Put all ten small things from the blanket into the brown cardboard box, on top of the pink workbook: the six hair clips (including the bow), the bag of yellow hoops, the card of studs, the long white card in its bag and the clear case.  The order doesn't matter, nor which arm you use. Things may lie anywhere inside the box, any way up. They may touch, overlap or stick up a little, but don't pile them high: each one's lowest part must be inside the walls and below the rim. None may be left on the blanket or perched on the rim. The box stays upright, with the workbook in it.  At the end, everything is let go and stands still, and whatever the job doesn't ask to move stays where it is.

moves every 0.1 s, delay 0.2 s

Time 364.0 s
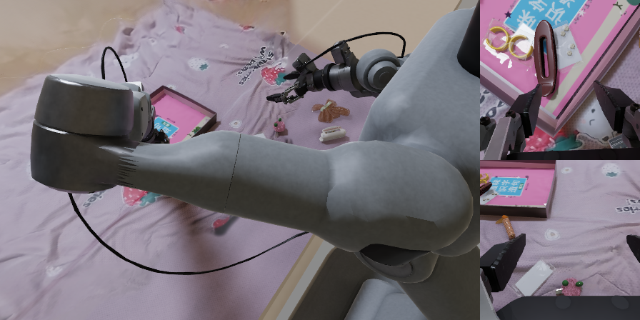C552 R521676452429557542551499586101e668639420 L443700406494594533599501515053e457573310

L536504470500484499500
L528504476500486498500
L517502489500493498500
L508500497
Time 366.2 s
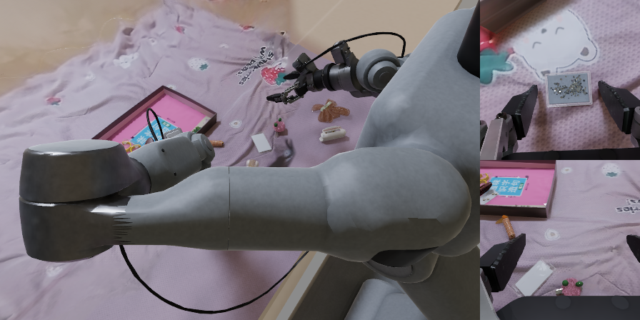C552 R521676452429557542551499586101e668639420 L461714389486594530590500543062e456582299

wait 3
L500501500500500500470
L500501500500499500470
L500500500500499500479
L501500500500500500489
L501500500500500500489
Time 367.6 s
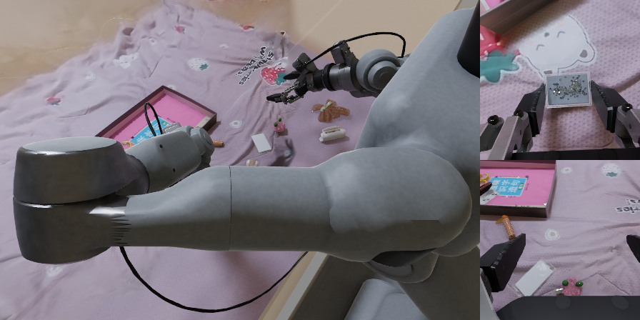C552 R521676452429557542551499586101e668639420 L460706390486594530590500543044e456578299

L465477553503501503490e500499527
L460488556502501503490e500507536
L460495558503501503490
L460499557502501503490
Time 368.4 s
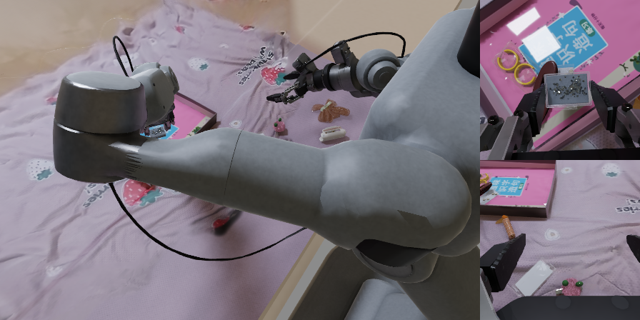C552 R521676452429557542551499586101e668639420 L435697433481591537592504538044e459582325

L481538514501498502490
L491534503
L497526498
L497511499
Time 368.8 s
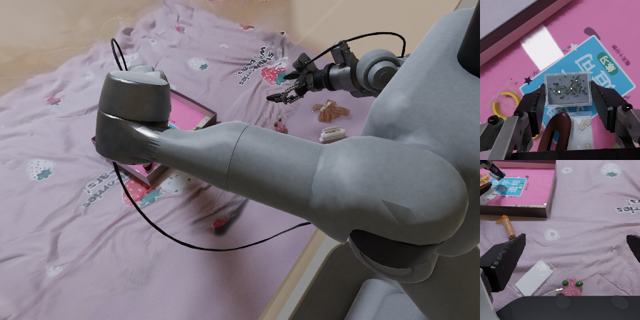C552 R521676452429557542551499586101e668639420 L429710443479590538592505539044e463591336

L498504498
hold
hold
hold
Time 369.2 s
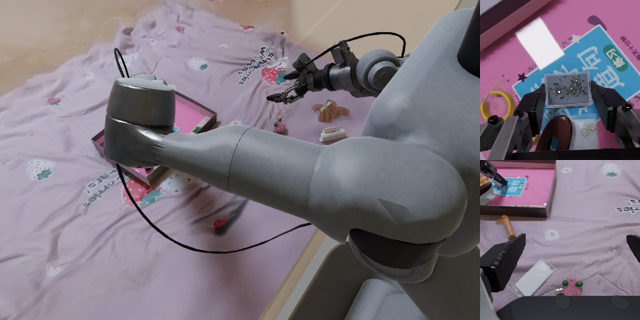C552 R521676452429557542551499586101e668637421 L428713442479590538592505539044e464595338

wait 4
R502510498499493494460 L499500500500500500516
R504520496499485488460 L499500500500500500516
R505523501500481485466e493449557 L500499500500500500513
R506525501499479482485e484443563
R507525503500476480495 L501487498
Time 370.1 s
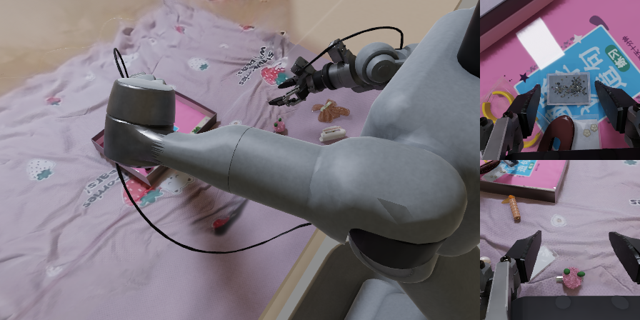C552 R522683448431568526533497594062e666629432 L428712442479590538592505539059e463594337

R506525502499476480500 L501476495
R505524505499477481500e453440554 L501467479503500501500
R508527504499475479500e442434551 L505466463505501502500
R512530505499475478500e436437546 L509474445506501501500
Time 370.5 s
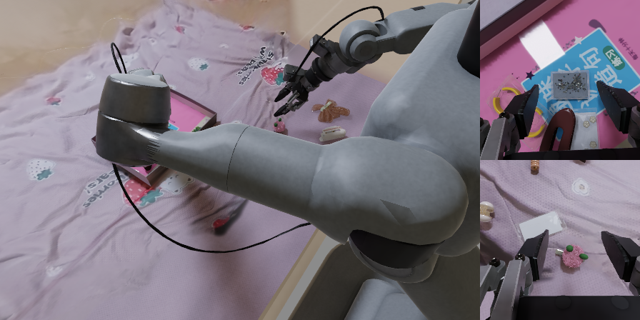C552 R523692445445583504500495600058e655611452 L428704439478589540592505539059e461589329

R518534511500473475500e426431544 L514479439507501501500
R520527519502478478500e438436535 L514485433507501501500
R522520528504484482500e452441526 L516486435507502500500
R521512534506491487500e467448517 L515486434507501500500
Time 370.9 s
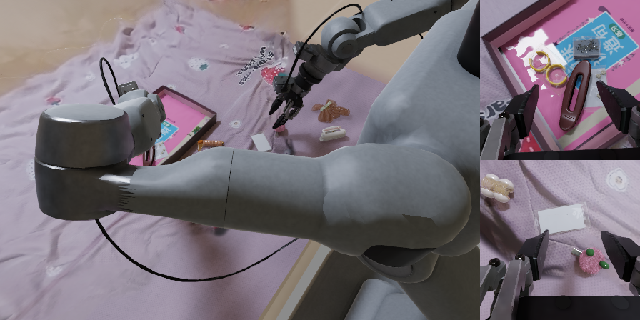C552 R522699437456589489479502598058e642600462 L429694415475583549592505539059e457580301

R516505532506496491500e480461509 L514484435508500501500e519504413
R508501520503499496500e491479503 L514485435509500501500e529510411
R502500505 L514485436509500500500
L512486442508500500500
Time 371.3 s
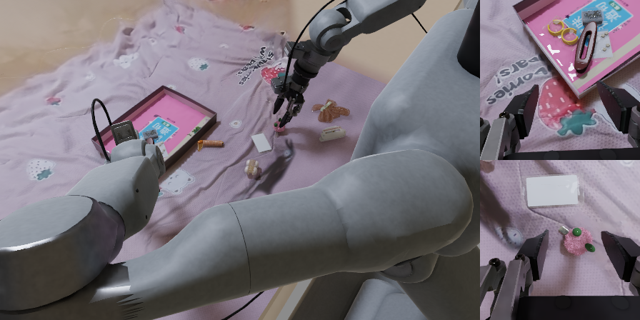C552 R527702446467594490471500596058e633589467 L432688387473576559592503539059e464579268

L509486448508500501500
Re494490502 L506489462507500501500
Re493488502 L504493472506499501500
R500500502 L502495487503500501500
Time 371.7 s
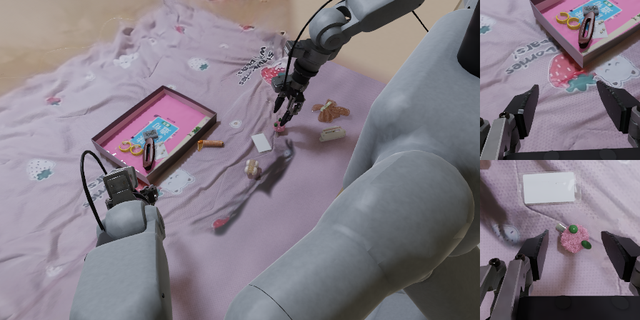C552 R527702445467594489471501596058e632587468 L435683365473569567593500538059e479583242

L502499496
L501498502
hold
hold
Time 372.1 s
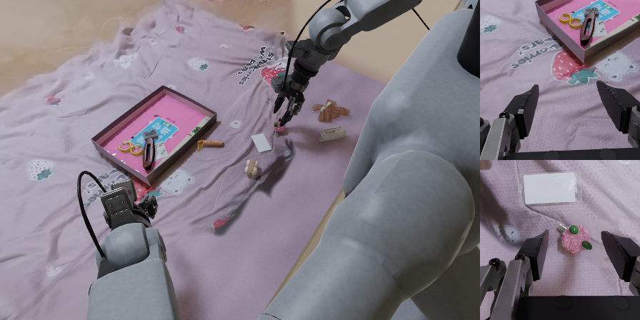C552 R527702446468594490471500596058e631585468 L436682362472567569593500538059e485585236

hold
hold
hold
hold
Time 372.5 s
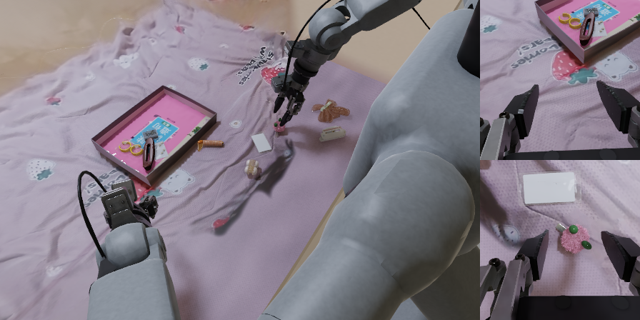C552 R527702446468594490471500596058e630585468 L436682362472567569593500538059e485585236

R502508502500509500500
R504517504500519500500
R506522498499512500500
R505521496499503500500
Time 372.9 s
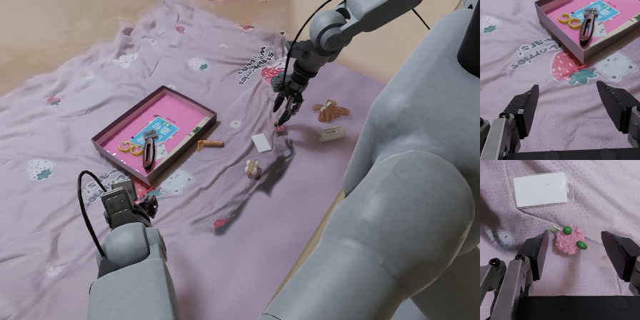C552 R527705448466594496485499599058e630586468 L436682362472567569593500538059e485585236

R502516500e486497503
R503513500e486494503
R501506501
R502502501
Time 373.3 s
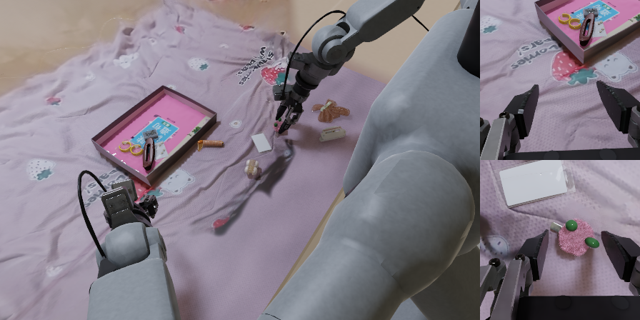C552 R528712447466594495488500599058e627587469 L436682362472567569593500538059e485585236

hold
hold
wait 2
R500501500500500500460
R500501500500500500460
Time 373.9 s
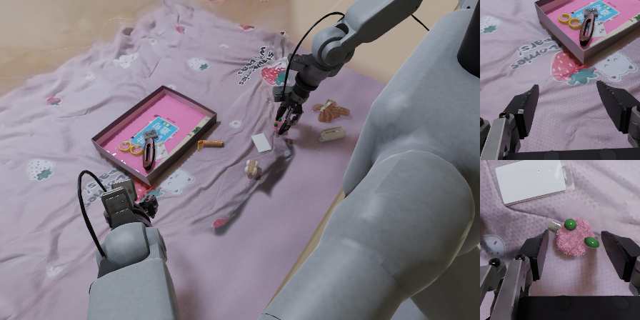C552 R528712447466594496488500599058e626587469 L436682362472567569593500538059e485585236

R500501500500500500471
R500501500500500500488e495496501
R500501500500500500488e495496501
R500500500501500499488
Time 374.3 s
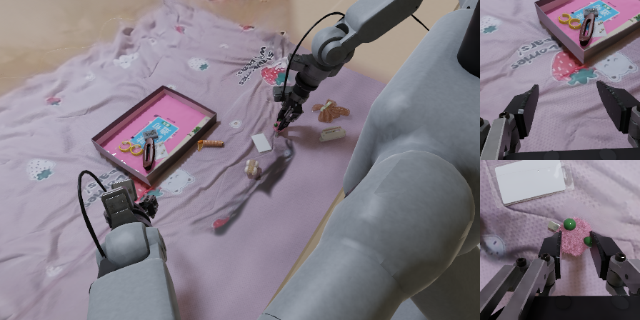C552 R528712447466594495488500599029e626586469 L436682362472567569593500538059e485585236

hold
R499487498
R499475499500501500490
R479466501500508501490
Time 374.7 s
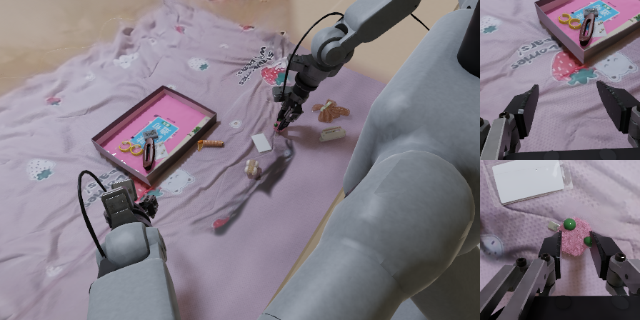C552 R529711447467594496488500599029e625585469 L436682362472567569593500538059e485585236

R462463502500514501490
R443472501501517502490e450486507
R434485503501519501490e431488506
R433494507501520500490
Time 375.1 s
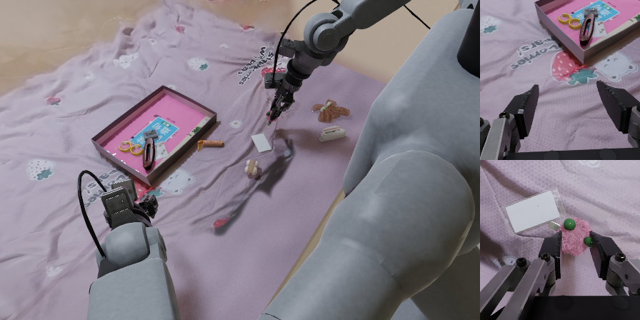C552 R515699448466594502508501600029e617583470 L436682362472567569593500538059e485585236

R432497509501522500490
R432500508501522500490
R430499508502522500490
R433503509502520500490
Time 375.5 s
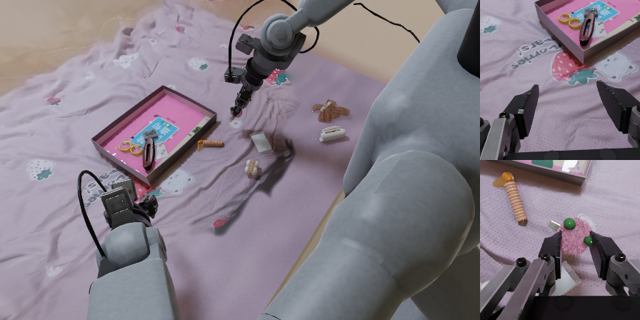C552 R488698449469594512539501592029e588583469 L436682362472567569593500538059e485585236

R433505509501517501490e443525476
R461522509501511500490e465531483
R485538506500506500490
R501537504
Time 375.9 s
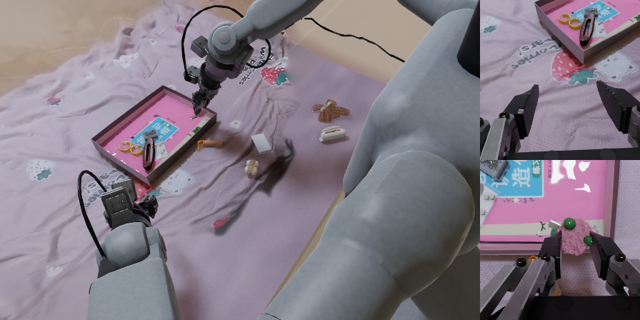C552 R463701452471594520558501581029e567591462 L436682362472567569593500538059e485585236

R502524502
R500509503
R501503502
hold
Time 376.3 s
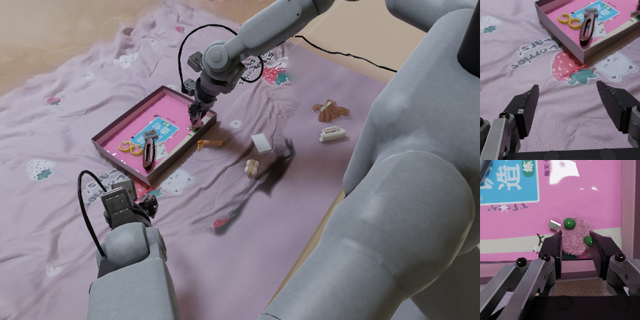C552 R463712452473594520560501580029e563598460 L436682362472567569593500538059e485585236

hold
hold
R500499501501500500520
R499499501501500500520
R500499500500499499516
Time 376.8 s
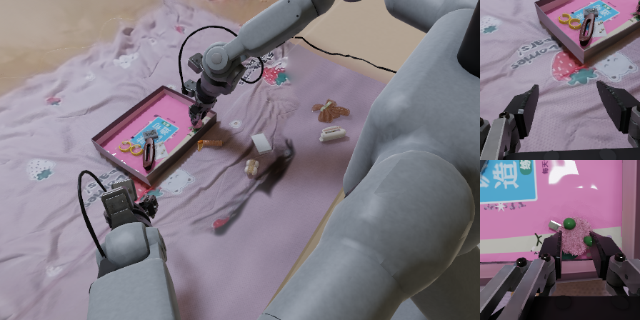C552 R463712452473594520561501580033e563598459 L436682362472567569593500538059e485585236

R500498500500499500505
R499486502
R501476500
R514470493500503500500
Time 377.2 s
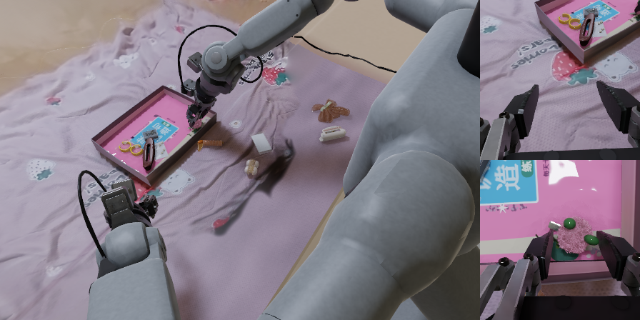C552 R464710453473594520560500580048e564596460 L436682362472567569593500538059e485585236

R528471487500505500500
R546486478499510500500e532505515
R557497473499515500500e535517514
R565506466498517499500
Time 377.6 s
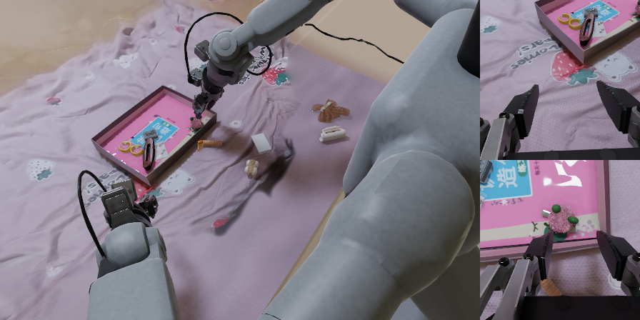C552 R474699451475593525569499572048e571593464 L436682362472567569593500538059e485585236

R563504466498518500500
R557503470498518500500
R552504474498517499500
R539503480499515499500
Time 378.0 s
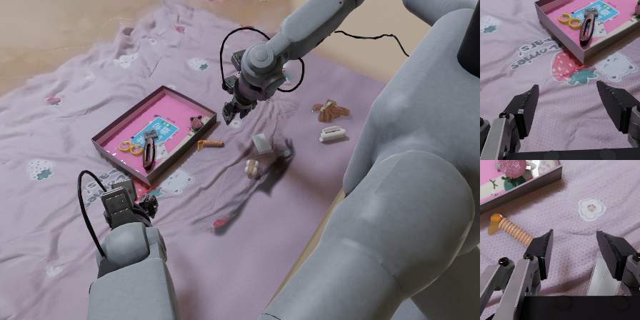C552 R499701441483594531587500549048e581598467 L436681362472567569593500538059e485585236

R529502485499514500500
R514501491499507500500
R504501495
hold
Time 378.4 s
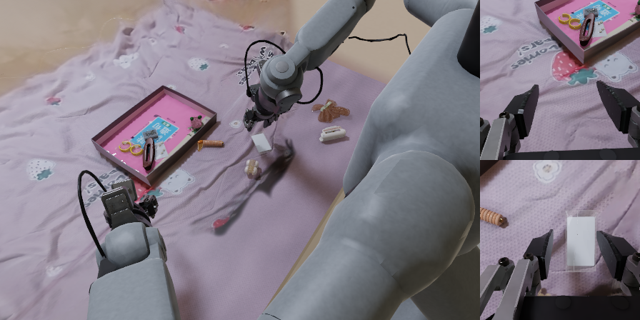C552 R512702435489594532595500532048e583601467 L436681362472567569593500538059e485585236

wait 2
R505509498500500500510
R509519496500500500510
R510526496500500499507
R507528498
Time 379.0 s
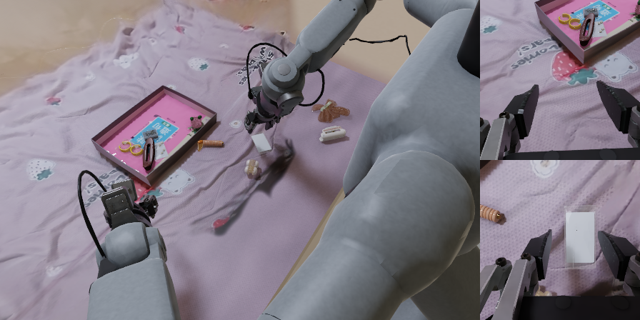C552 R513705434489594532595500532056e583603467 L436681362472567569593500538059e485585236

R503522500
R503515501
R500507501
R500503501
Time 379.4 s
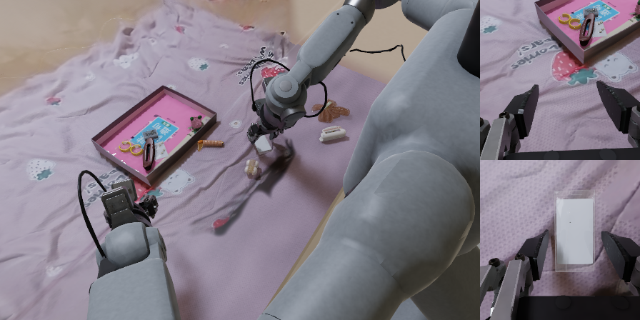C552 R515714433490594532595500532058e583607466 L436681362472567569593500538059e485585236

hold
hold
hold
R500501501500500500474
R500502500500500500474
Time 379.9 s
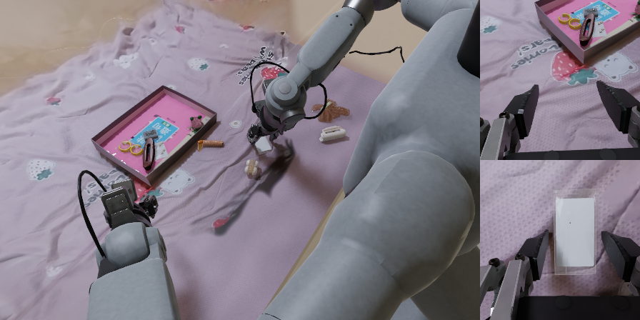C552 R515714434490594532595500532058e582607466 L436681362472567569593500538059e485585236

R500501500500500500482
R500501500500500500494
R500501500500500500494
R500501500500500500494
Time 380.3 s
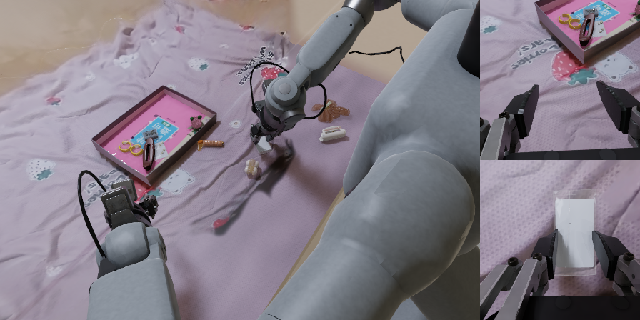C552 R515715434490594532595500532038e583606466 L436681362472567569593500538059e485585236

R500488500500499500504
R500475500
R484460502500495501500
R468453503499490501500
R447464508500488502500
R434478512501487502500
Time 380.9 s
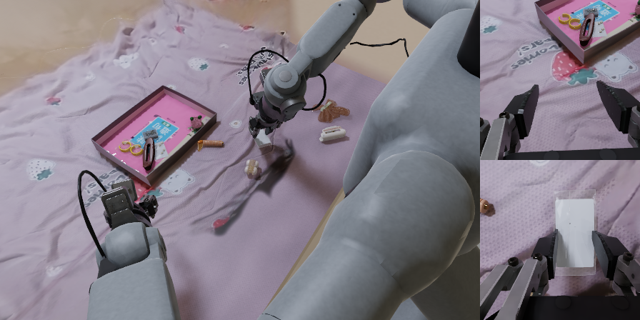C552 R510702434488595530592499540038e581602466 L436681362472567569593500538059e485585236

R430490514501486501500
R428494516500486501500
R430497516500486500500
R429496518501487501500
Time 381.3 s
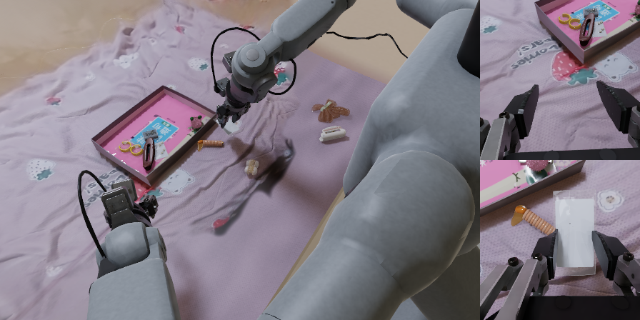C552 R482698437480594526580500560038e571598463 L436681362472567569593500538059e485585236

R431505517501488501500e469518479
R434514518501489501500e468525474
R458532511499492500500
R477539511500494500500
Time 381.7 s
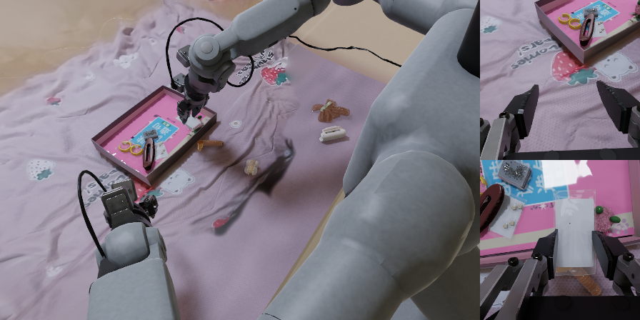C552 R453701442474594522564500577038e558602456 L436681362472567569593500538060e485585236

R493535508501497499500
R500524504
R500510502
R500502502
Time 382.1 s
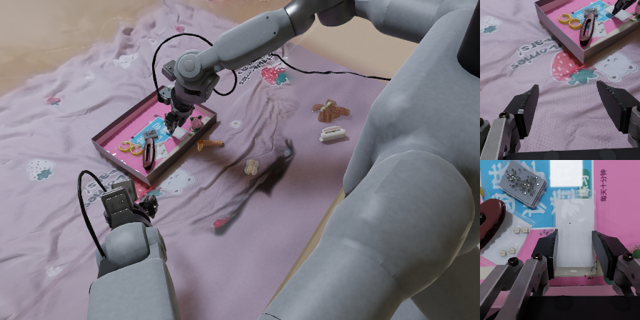C552 R447714444473594520560500580038e552608450 L436681362472567569593500538060e485585236

R499498502
R499498501
R499498501
R499498501
R499498501
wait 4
R500499500500500500516
R500500500500500500516
